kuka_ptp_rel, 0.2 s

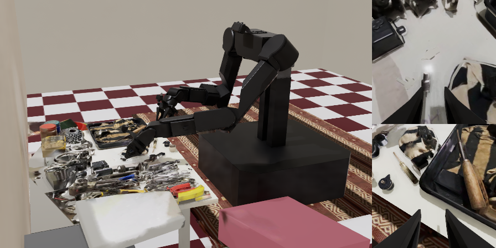R joints -4 21 8 -103 -27 18 59, 422 -189 79, 61 36 -70, 50 -86 0, 34. L joints 44 -3 -39 43 28 -4 -38, 640 36 27, 60 -31 -74, -45 -89 1, 28. Camera 994 1746 803, -32 -88 -34, -94 34 0

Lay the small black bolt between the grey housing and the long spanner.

R: GRIP(34.0)
L: PTP_REL {A1 0.10, A2 -0.02, A3 -0.03, A4 -0.03, A5 0.07, A6 -0.02, A7 -0.04}
L: GRIP(30.1)
